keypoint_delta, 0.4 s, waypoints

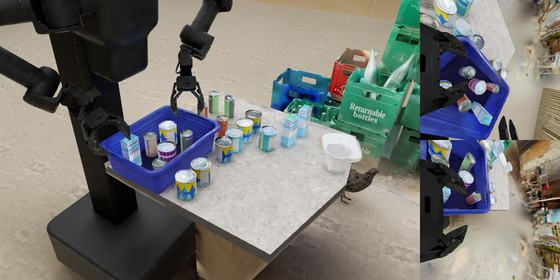R -295 711 967, 68 64 -36, -57 14 -81, 90. L -85 712 1185, 6 75 -66, -100 0 -10, 72. Camera 865, 0 57 82, 100 0 0

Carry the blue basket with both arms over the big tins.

R500500500497500497502499504 L469507552582479464561490551
